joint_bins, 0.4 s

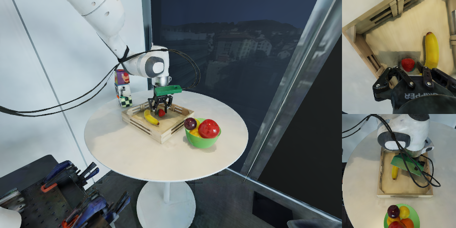R joints 1 37 -1 -98 0 136 -59, 672 6 30, -1 -1 -100, -87 50 0, 61. Camera 155 -410 397, 72 48 -49, 57 -82 3

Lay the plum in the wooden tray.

121 106 126 116 129 115 118 178
